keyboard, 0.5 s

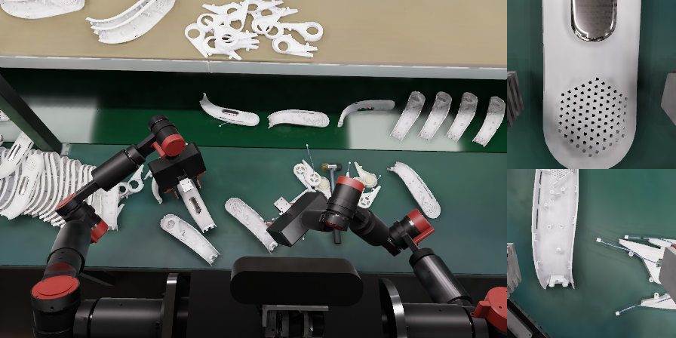R 87 1050 299, -29 91 30, 72 0 69, 69. L -180 1173 417, 12 97 -22, -88 0 -48, 69. Camera 1202, 1 92 38, 100 -1 0

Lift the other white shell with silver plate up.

L> a2 f11 x41
